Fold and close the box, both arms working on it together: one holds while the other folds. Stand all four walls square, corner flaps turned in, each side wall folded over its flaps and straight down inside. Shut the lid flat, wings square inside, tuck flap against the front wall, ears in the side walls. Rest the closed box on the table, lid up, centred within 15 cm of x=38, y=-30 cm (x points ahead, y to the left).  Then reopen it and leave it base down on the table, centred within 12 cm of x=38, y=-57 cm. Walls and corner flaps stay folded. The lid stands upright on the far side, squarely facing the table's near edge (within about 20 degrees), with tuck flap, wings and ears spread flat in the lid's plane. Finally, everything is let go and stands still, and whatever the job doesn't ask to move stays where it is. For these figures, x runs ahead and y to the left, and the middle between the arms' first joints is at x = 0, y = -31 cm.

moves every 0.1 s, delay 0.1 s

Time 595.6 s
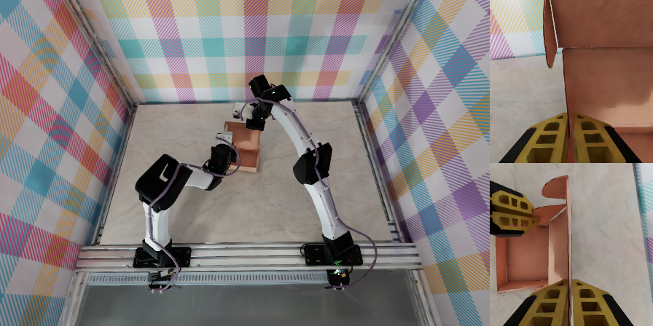C559 R502699413462589524513479597001 L480717407512534593599502487006

L500500500500500500506
hold
hold
hold
L499500500500500500512
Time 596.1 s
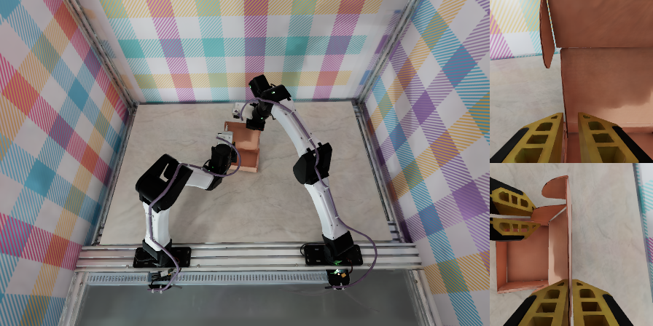C559 R502699413462589524513479597001 L481718407512534593599502487014

L499500500500500500512
L499500500500500500507
hold
hold
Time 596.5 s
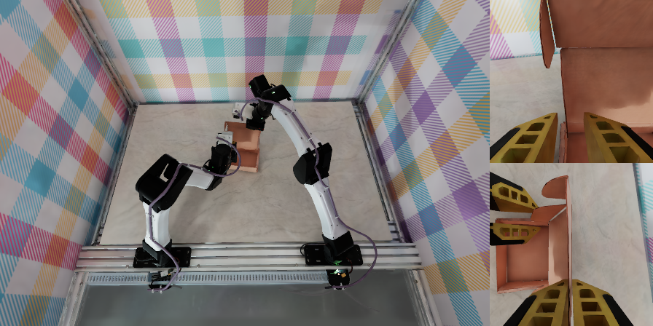C559 R502699413462589524513479597001 L481718407512534593599502487026

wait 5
L499498493
L497496487
L495494482
L495490477
L498486468499500499505
L500487460497499499505
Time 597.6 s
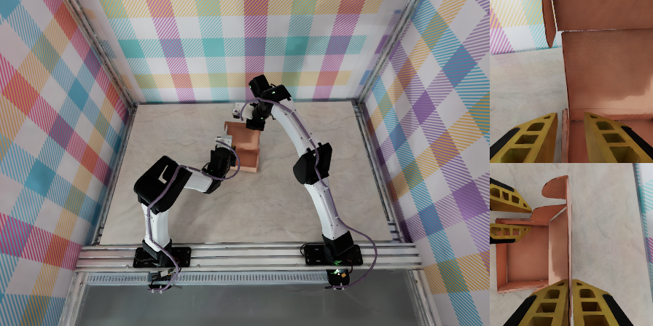C559 R502699413462589524513479597001 L480719403512536592599503486027

L500492465497499499500
L498498463495498500505
L495503460493498501505
L494502464493498501500
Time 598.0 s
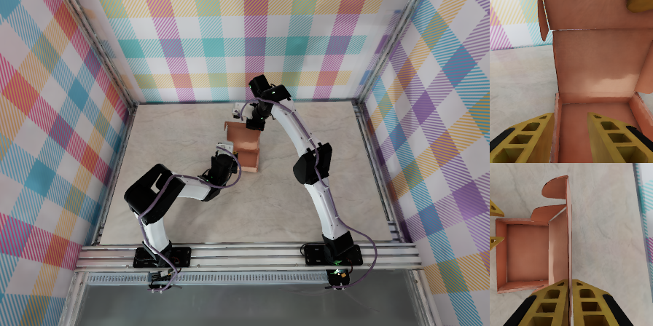C559 R502699413462589524513479597001 L482717392514539591599502484033

L499506467494498501506
L502512470494497501506
L504521466493497502509
L505523465493497502506
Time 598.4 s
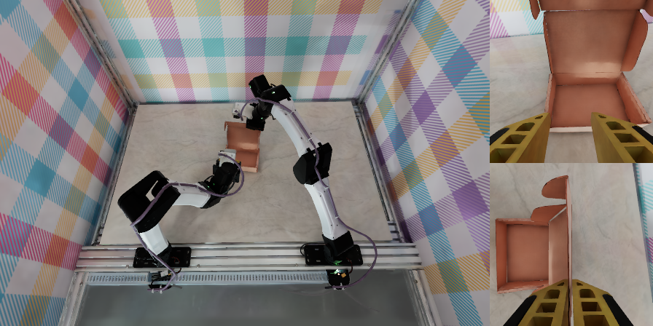C559 R502699413462589524513479597001 L485720381515545588599501483043

L501527477495496502500
L497531489497496502500
L492528496498496503500
L494524499500497501500
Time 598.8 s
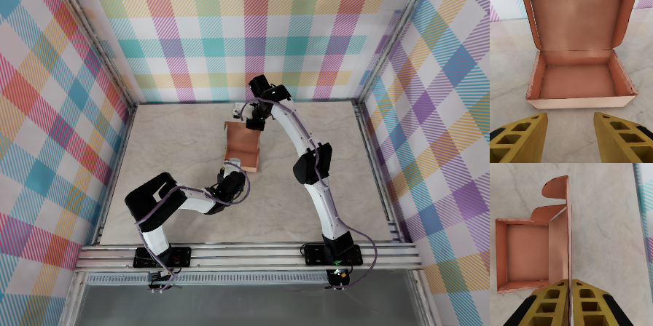C559 R502699413462589524513479597001 L487729376512551585599503484046

L498515501502498499500
L499514502502498499500
L499511502
L499506504502498499500
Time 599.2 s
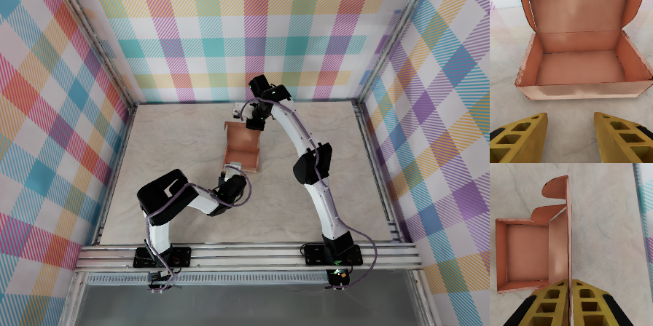C559 R502699413462589524513479597001 L488734377511551585599503485046

L500502507503498498500
L500501509503498498500
L502499510503499498500
L502498512503499498500
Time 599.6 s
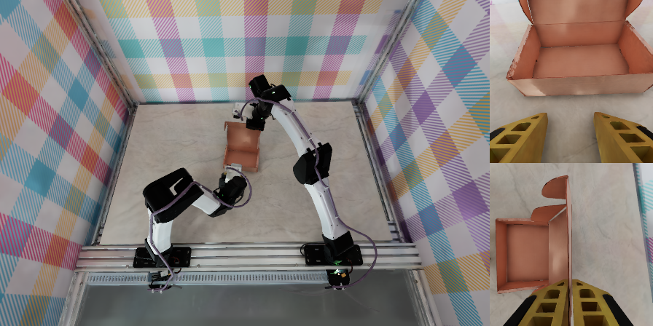C559 R502699413462589524513479597001 L488737377511552585599503485046

L503497514503499498500
L502497512502499498500
L502496509
L501496506
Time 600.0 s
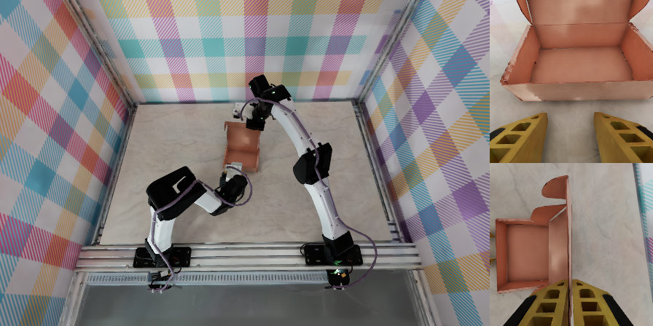C559 R502699413462589524513479597001 L488737379511551586599502486046

L501496506
L501497505
L501497505
L501497504
L502498503
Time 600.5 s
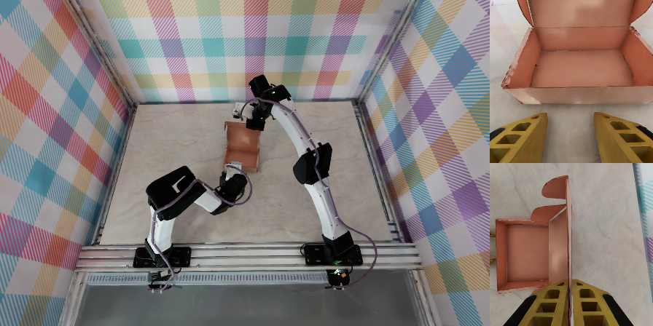C559 R502699413462589524513479597001 L488736380511550586599502487046

hold
hold
hold
hold
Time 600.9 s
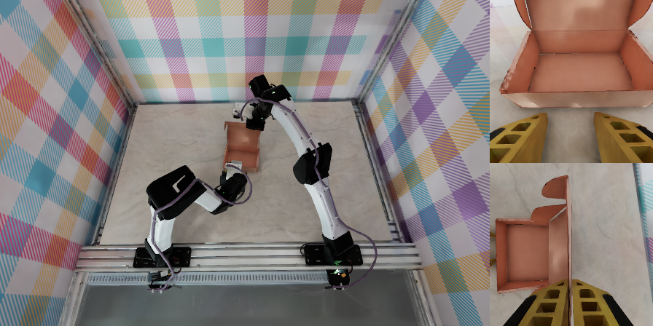C559 R502699413462589524513479597001 L489736380512549586599501486046

hold
L500500502
L500501504
L500501505
L500501506
R499498495501500500500 L501500503
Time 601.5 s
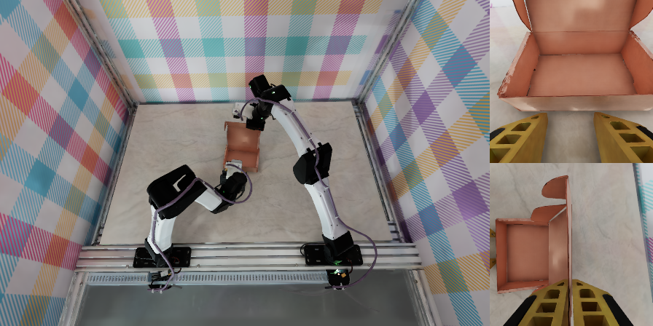C559 R502699413462589524513479597001 L489736382511549586599502486046

R498497490502500500500 L501500502
R498495485503501500500
R497493482504501500500
R495494480506501499500
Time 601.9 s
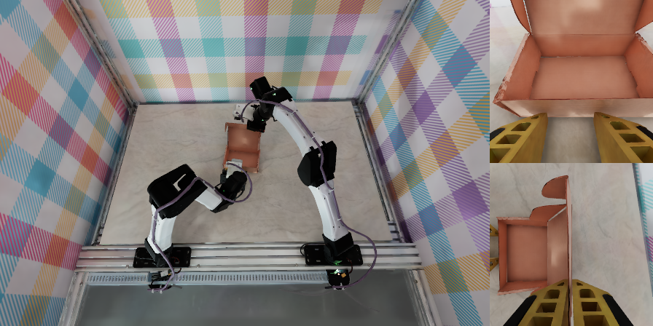C559 R502699411462589525513478597001 L489736382511550586599502486046

R495497480507501498500
R495499482508501498500
R496501484508501498500
R496502486508501498500
